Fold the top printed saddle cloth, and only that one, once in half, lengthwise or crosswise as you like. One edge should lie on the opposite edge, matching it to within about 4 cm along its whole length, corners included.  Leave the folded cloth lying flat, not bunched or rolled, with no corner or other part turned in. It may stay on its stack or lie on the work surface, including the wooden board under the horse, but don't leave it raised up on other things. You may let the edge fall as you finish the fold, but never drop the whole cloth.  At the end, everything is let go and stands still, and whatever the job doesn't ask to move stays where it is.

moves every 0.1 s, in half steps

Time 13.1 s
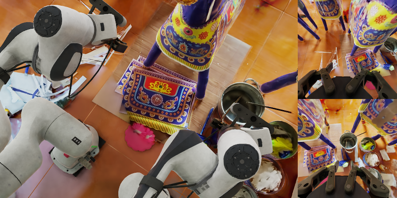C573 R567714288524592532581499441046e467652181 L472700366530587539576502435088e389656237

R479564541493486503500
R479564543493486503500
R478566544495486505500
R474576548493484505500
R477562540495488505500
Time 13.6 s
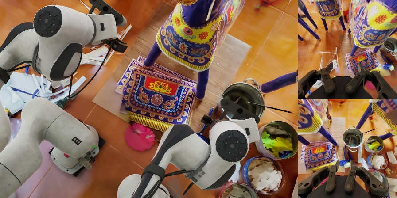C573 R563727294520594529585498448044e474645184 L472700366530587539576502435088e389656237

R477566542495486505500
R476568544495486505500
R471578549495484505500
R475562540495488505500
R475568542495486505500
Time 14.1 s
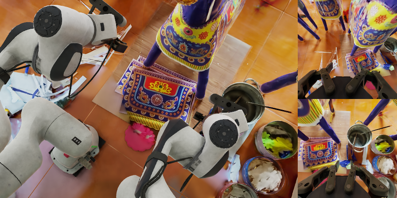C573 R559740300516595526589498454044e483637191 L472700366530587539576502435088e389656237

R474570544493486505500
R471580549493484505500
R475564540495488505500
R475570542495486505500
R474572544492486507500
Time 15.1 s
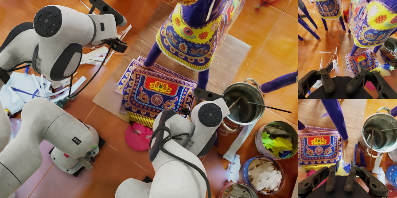C573 R550764311508598520595499468044e502626218 L472700366530587539576502435088e389656237

R480566547495488505500
R487570544495490505500
R494570540497492504500
R495568536498494502500
R497564532498494502500
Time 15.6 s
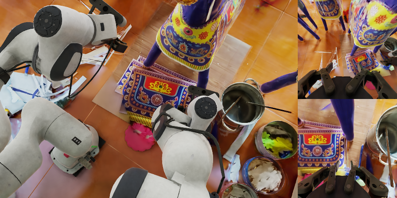C573 R547777316505598517596500472044e510626235 L472700366530587539576502435088e389656237

R498554528
R501544527
R503536523
R502528519
R503526517
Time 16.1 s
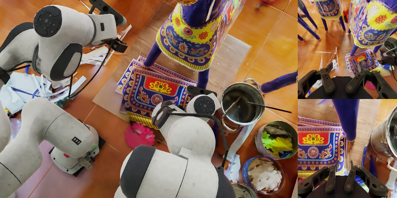C573 R547784318504599516596500473044e515629246 L472700366530587539576502435088e389656237

R501524516
R499522516
R499522516
R501518516
R501512515
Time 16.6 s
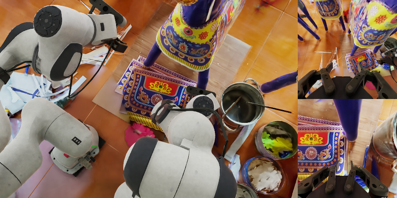C573 R547787318504599516596500473044e516630250 L472700366530587539576502435088e389656237

R503508513
R502504511
R502502509
R502502509
R502504509
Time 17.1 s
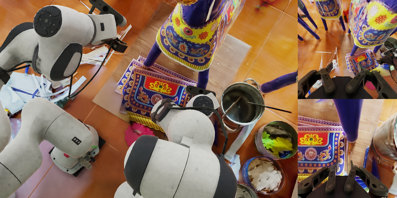C573 R547787319504599516597500474044e516630251 L472700366530587539576502435088e389656237

R501504506
R502504502
hold
hold
hold
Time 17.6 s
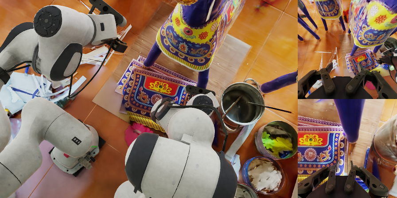C573 R547788320504599517597500474044e516631252 L472700366530587539576502435088e389656237

hold
hold
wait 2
R500504500
R500510500
R500512500
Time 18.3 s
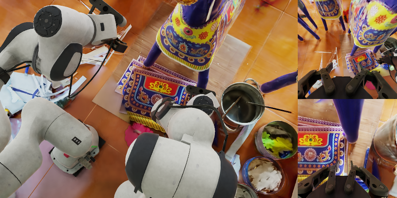C573 R547788320504598517597500474044e517631253 L472700366530587539576502435088e389656237

R502518500
R502522500
R502522502
R502522502
R502520502
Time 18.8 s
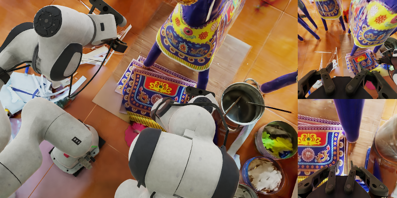C573 R547791320504598517597500474044e518632255 L472700366530587539576502435088e389656237

R502520502
R502520502
R502520502
R500520502
R500520502
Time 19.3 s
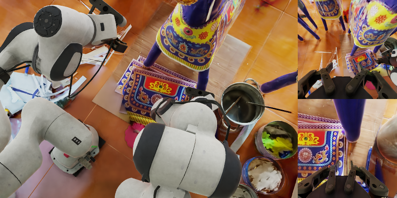C573 R547794320504598517597500474044e520634258 L472700366530587539576502435088e389656237

R500520502
R500522500
R500524500
R500500500
R500500500500500500500
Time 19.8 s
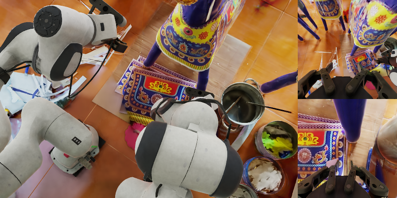C573 R547794321505598518597500474044e521634259 L472700366530587539576502435088e389656237

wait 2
R498496498
R498492498
R498492498500500500460
R498490498500500500460
R498490498500500500460
R497494493498500500472
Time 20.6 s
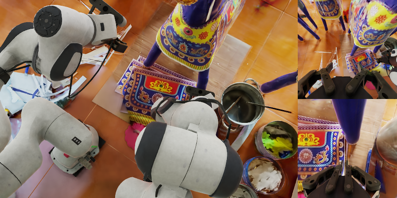C573 R548793322505598519597500474011e521634259 L472700366530587539576502435088e389656237

R496496489498500502488
R496496489498500502491
R494496491498500502491
R494496491498500502491
R496496491
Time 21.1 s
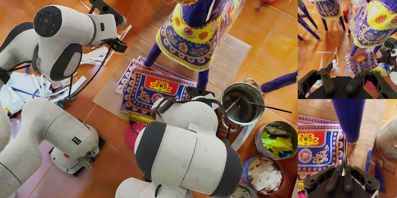C573 R548794321505598518597500474009e521634259 L472700366530587539576502435088e389656237

R495496493
R495494493
R495496495
R496496497
hold
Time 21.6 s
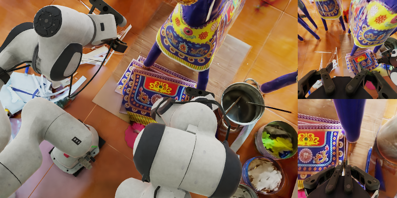C573 R547793320504598517597500474009e520634258 L472700366530587539576502435088e389656237

hold
R502498502
R504498503
R503498505
R503498505
R504498503
R502498502
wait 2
R497478504
R491456504
R474416507
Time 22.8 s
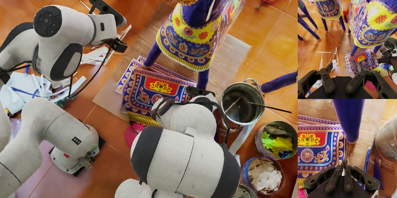C573 R547791321505598517597500475009e518632254 L472700366530587539576502435088e389656237

R457382509
R434364511
R420358510
R406370511
R394386517
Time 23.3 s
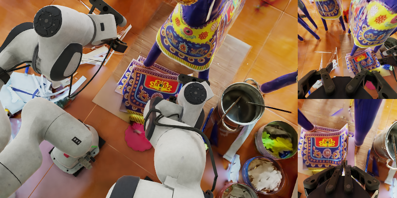C573 R535768325504598517597501474009e508626231 L472700366530587539576502435088e389656237

R396418519
R402442520
R408462521
R439480516
R436488521
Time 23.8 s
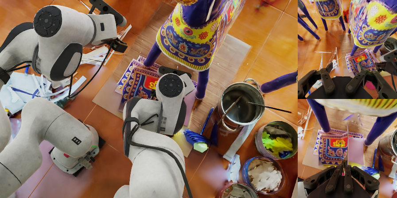C573 R518757327505598518597500474009e501626218 L472700366530587539576502435088e389656237

R429490528
R413490533
R400498538
R396508539
R395518541
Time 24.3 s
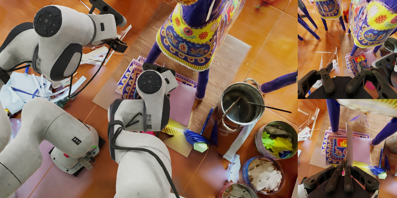C573 R504756330506598519597499474009e499626218 L472700366530587539576502435088e389656237

R423522537
R426536540
R423550543
R412560549
R425554545
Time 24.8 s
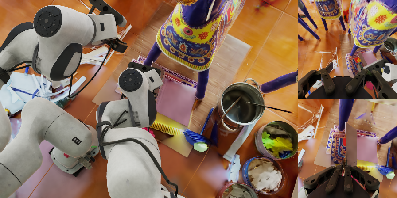C573 R492760332507598518596498474009e498626224 L472700366530587539576502435088e389656237

R425564545
R429572546
R423582547
R436568544498500508491
R438576540498500510491
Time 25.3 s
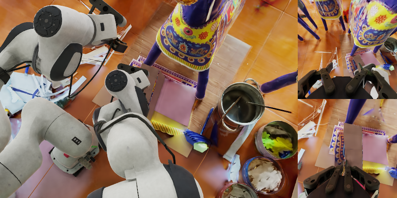C573 R482769334509598518596496474009e499627238 L472700366530587539576502435088e389656237

R445576539500500508491
R447576538500500508491
R446574534500500510491
R452566533498500512491
R458560532498500512491
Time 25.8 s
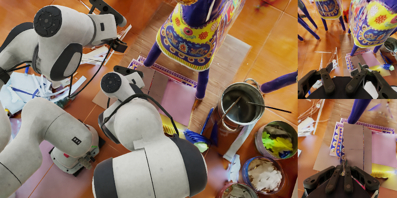C573 R478778337509598518596496474009e502630250 L472700366530587539576502435088e389656237

R461552529498498510491
R460546524500498510491
R461544522500500510491
R461542520500500510491
R461540518500500510491
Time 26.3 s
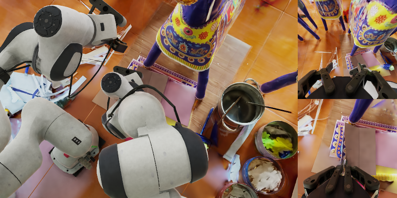C573 R477783338509598518596496474009e503632257 L472700366530587539576502435088e389656237

R463540519500498508491
R466536517500498508491
R468532518498500508491
R468528516498500510491
R470524516500500510491
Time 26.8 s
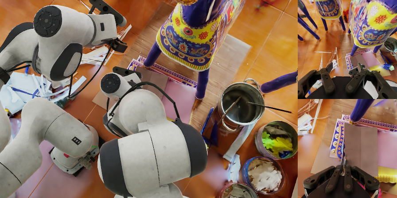C573 R476785338509598518596496474009e503633259 L472700366530587539576502435088e389656237

R470524514500500510491
R470524514500500508491
R475524511498498508491
R480522506
R489514504
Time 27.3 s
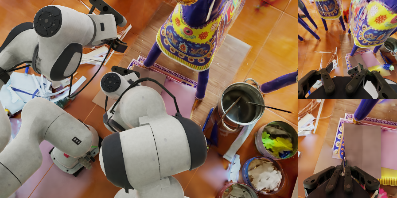C573 R473787340505598518597500474009e504635263 L472700366530587539576502435088e389656237

R496506501
hold
R504494499
R504492499
R504492499
R505492497
R505492497
R505492497
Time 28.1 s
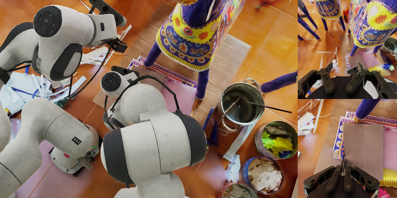C573 R472789340504598517597501474009e504636265 L472700366530587539576502435088e389656237

R505492497
R505492497
R505494497
R505496497
R505498495
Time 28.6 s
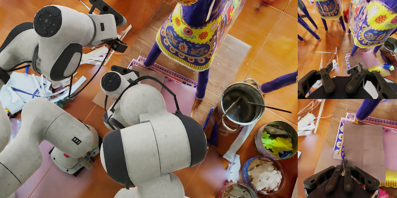C573 R472788341504598518597500475009e504635264 L472700366530587539576502435088e389656237

R505498495
R503500495
R503500496
hold
R498502498498502500522
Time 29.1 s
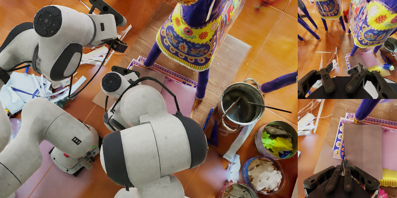C573 R473788340505598518597500475009e504635263 L472700366530587539576502435088e389656237

R498500500500502500522
R498500500500502500522
R498500500500502500512
R505478497500502500514
R513456495500502500513
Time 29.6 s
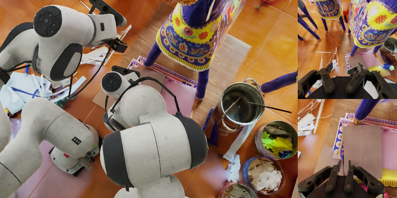C573 R472787341504598518597501474035e504634261 L472700366530587539576502435088e389656237

R537418481498500500540
R560390468499500496540
R579372453501498494540
R590364441504498493531
R578382441504498493519
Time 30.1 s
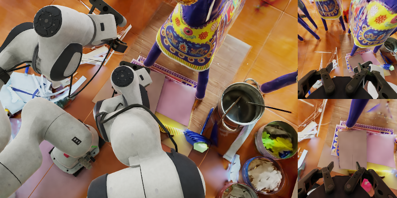C573 R483769336503599516597502474084e500627240 L472700366530587539576502435088e389656237

R562402448503500495506
R534438466
R508468481
R493488492
R486498497
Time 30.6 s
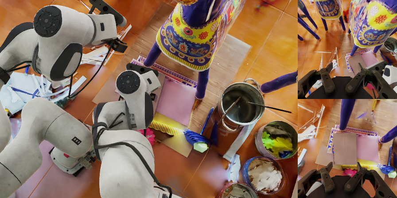C573 R491759331507598519596499473088e496627222 L472700366530587539576502435088e389656237

R485498501
R485498503
R487498503
R489498504
R492498507
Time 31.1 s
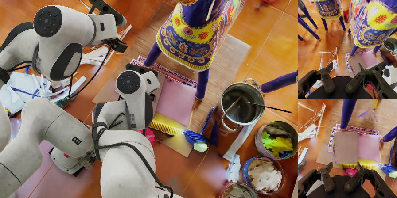C573 R490759330505598518597500474088e496626221 L472700366530587539576502435088e389656237

R496498507
R499500506
R499502504
R500504502
R500504502
R500504502
R500504502
R500504502
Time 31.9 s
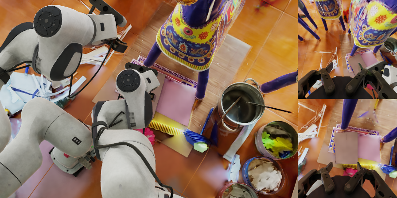C573 R489758330505598518597500474088e496626222 L472700366530587539576502435088e389656237

hold
hold
hold
hold
hold
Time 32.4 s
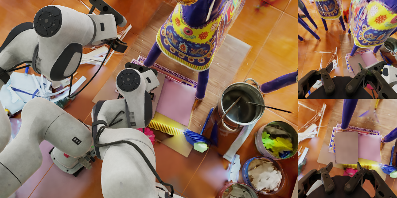C573 R489759331504598517597500474088e497626222 L472700366530587539576502435088e389656237

hold
hold
hold
hold
hold
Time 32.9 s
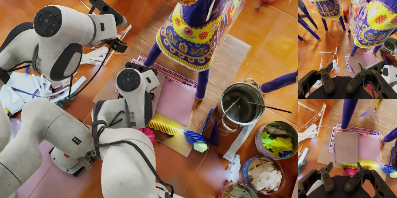C573 R489759331504598517597500474088e497626222 L472700366530587539576502435088e389656237

hold
hold
hold
hold
hold
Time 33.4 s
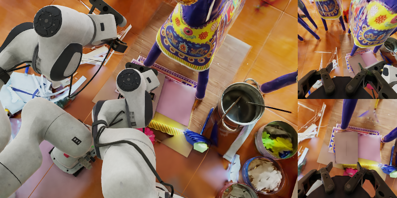C573 R489759331504598517596500474088e497626222 L472700366530587539576502435088e389656237

done
